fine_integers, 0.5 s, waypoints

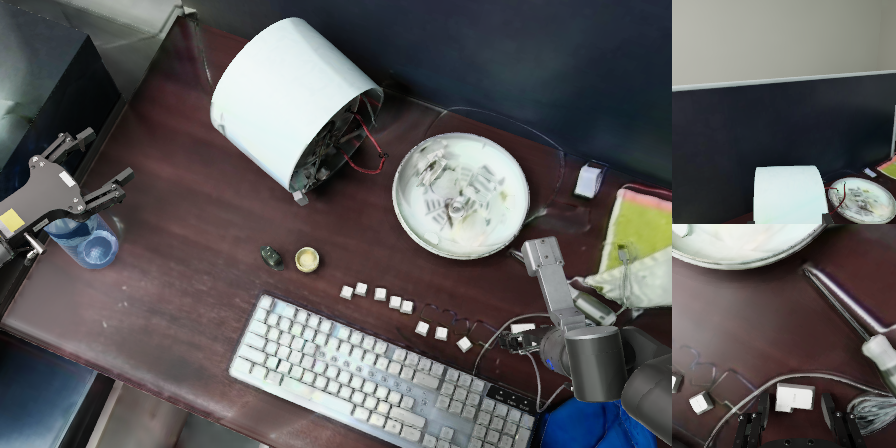R 430 -119 15, 27 16 -95, 51 -86 0, 50. L 347 439 325, 91 -39 -12, -39 -92 -1, 65. Camera 113 54 1089, 32 13 -94, 38 -92 0
43047,-11863,1487,-29151,-8013,-4614,4986,34705,43923,32534,21275,-4429,18926,6456

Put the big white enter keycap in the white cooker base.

43219,-11821,1486,-29147,-8000,-4692,4186,34706,43941,32518,21262,-4441,18925,6584
